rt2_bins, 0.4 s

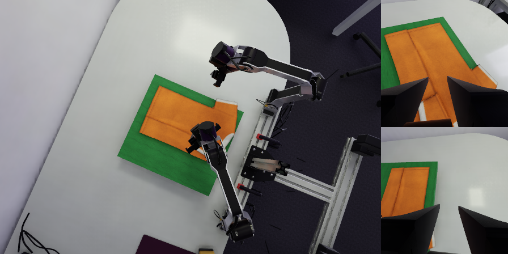R 314 -290 233, 42 -1 -91, -1 -100 0, 39. L 287 -28 168, 40 -27 -87, -49 -87 4, 40. Camera 295 61 1222, 3 -9 -100, -93 -36 1

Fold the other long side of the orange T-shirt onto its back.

0 128 128 128 128 128 128 140 128 128 136 115 130 123 139
